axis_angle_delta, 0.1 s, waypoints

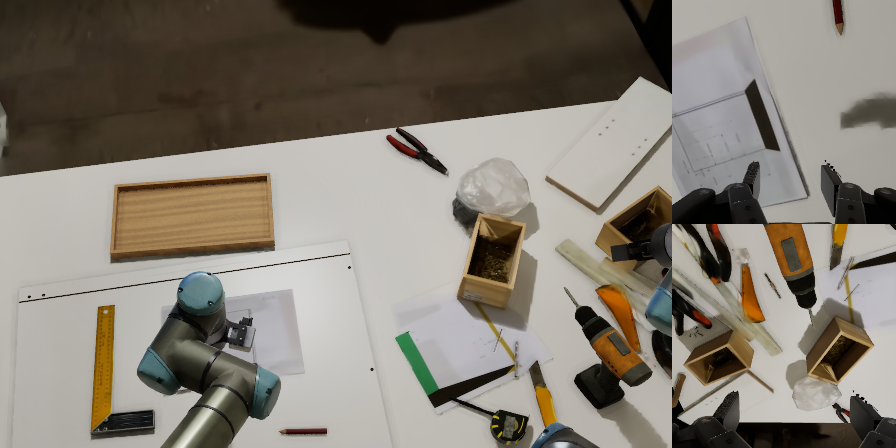R 376 -470 417, 49 -2 -87, 2 100 -1, 88. L 414 316 168, 9 6 -99, -94 33 -7, 52. Camera -317 191 1654, 56 -9 -82, -17 -99 0

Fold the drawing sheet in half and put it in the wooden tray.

left position: 0.8 -2.7 -5.1; rotation: -0.22 0.24 0.95 19.4; gripper: 5.3
